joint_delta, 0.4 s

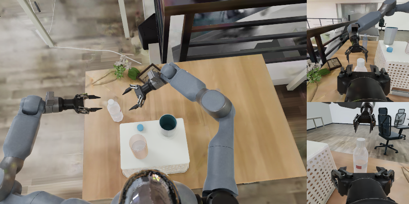R joints -152 -76 87 47 83 18 -67, 549 99 155, -26 84 -49, 96 29 0, 98. L joints -9 -25 46 -71 -61 -3 75, 522 221 240, 11 -92 -38, -99 -12 0, 59. Camera 37 -15 1250, 41 -3 -91, -11 -99 -2

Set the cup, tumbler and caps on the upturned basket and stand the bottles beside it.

R477441497464490499511501 L501452508520510492500501
